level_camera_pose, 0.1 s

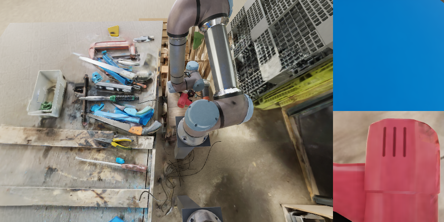R 150 1012 587, -6 99 -16, -93 0 35, 60. L -198 292 -596, -84 54 -7, 7 -1 -100, 87. Camera 760, 1 91 42, 100 -1 0
R538753397494599484407500535060 L450573101416554493507499400087

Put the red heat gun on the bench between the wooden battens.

R537750399494599484407500535019
